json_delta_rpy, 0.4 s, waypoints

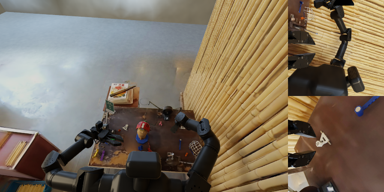R 610 -375 65, 36 -35 -86, 70 71 0, 41. L 288 159 313, -33 -93 16, -89 36 28, 25. Camera -99 -3 1261, 66 1 -75, 5 -100 2

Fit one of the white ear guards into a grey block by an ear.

{"right": {"position": {"x": 18.7, "y": -22.1, "z": -41.8}, "rotation": {"roll": -0.2, "pitch": -0.6, "yaw": -0.6}, "grip": 0.39}, "left": {"grip": 0.24}}
